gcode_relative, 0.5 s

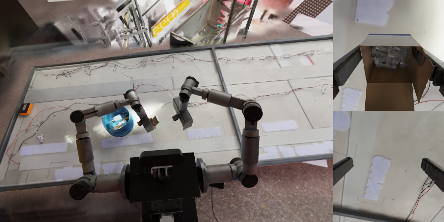R 318 -119 223, 0 1 -100, 95 31 0, 86. L 360 84 117, 5 -11 -99, 93 37 0, 60. Camera -94 -22 1174, 46 -2 -89, -8 -100 -2

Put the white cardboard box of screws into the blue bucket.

T1 G91 G1 X0.0 Y0.0 Z0.0 A0.0 B0.0 C0.0 S86.6
T2 G91 G1 X38.0 Y87.0 Z64.5 A0.0 B0.1 C4.4 S53.0
